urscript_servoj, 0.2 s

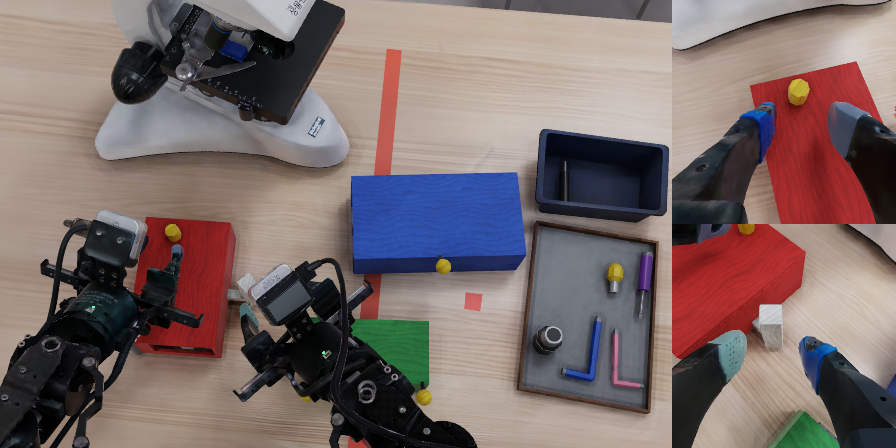R joints 6 7 -54 75 9 -7 -17, 252 106 75, 58 59 -57, 72 -70 0, 38. L joints 15 -45 19 88 -40 0 4, 294 221 87, 80 -20 -57, -24 -97 1, 32. Camera 37 13 890, 35 3 -94, 9 -100 0
servoj([0.1026, 0.1136, -0.9409, 1.3124, 0.1517, -0.1251, -0.2940]) # right
rq_move(150) # right
servoj([0.2536, -0.7824, 0.3317, 1.5419, -0.6967, 0.0080, 0.0767]) # left
rq_move(166) # left

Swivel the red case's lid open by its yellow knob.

servoj([0.1294, 0.0740, -0.9397, 1.2276, 0.1584, -0.1122, -0.2506]) # right
rq_move(170) # right
servoj([0.1916, -0.7456, 0.3613, 1.4777, -0.6759, -0.0076, 0.0749]) # left
rq_move(167) # left
